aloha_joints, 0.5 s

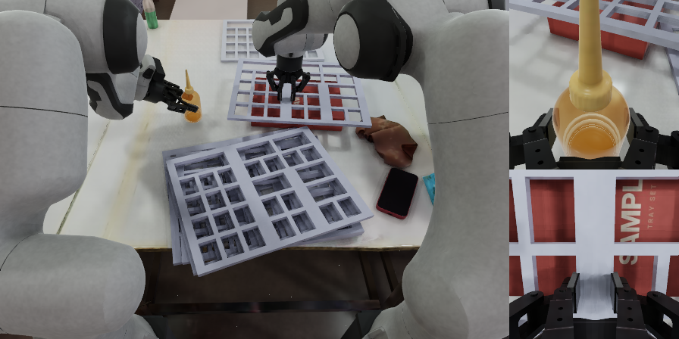R joints 18 43 -5 -84 4 127 -27, 696 -98 92, 0 -1 -100, -9 -100 1, 27. L joints -5 46 14 -96 -82 118 88, 703 207 65, 28 -77 -58, -94 -34 1, 57. Camera -161 28 714, 66 -2 -75, -2 -100 1
[-0.081, 0.798, 0.240, -1.675, -1.439, 2.055, 1.532, 0.67, 0.319, 0.757, -0.082, -1.466, 0.064, 2.219, -0.470, 0.31]

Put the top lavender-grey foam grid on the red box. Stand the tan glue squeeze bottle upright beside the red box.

[-0.075, 0.819, 0.233, -1.661, -1.446, 2.059, 1.543, 0.46, 0.317, 0.783, -0.080, -1.470, 0.064, 2.263, -0.462, 0.10]
